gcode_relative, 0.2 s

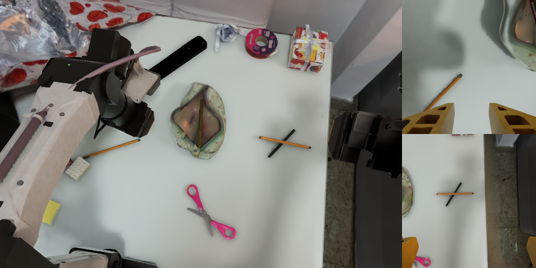R 278 -223 322, 51 -1 -86, -1 -100 0, 94. L 314 184 131, 20 -6 -98, -26 -97 1, 28. Camera 97 -1 701, 35 7 -93, 19 -98 0

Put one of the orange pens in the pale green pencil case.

T2 G91 G1 X-17.7 Y34.9 Z-26.0 A-0.7 B-0.7 C-11.2 S29.4
